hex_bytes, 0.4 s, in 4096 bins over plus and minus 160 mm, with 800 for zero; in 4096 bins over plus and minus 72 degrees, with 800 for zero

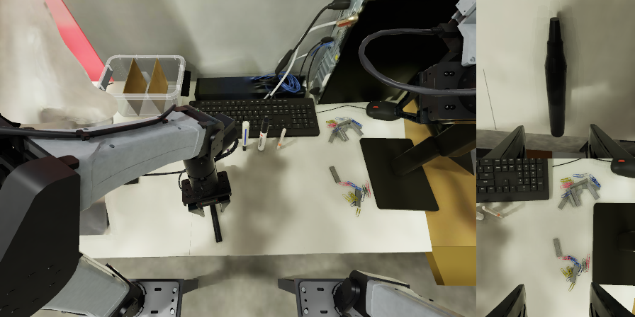R 276 257 223, -1 89 46, 100 0 2, 44. L -61 519 135, 8 94 -34, 97 0 23, 44. Camera 572, 0 88 47, 100 0 0

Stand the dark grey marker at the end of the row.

8008008008008008008C887B81595E7FF8017FC8C1
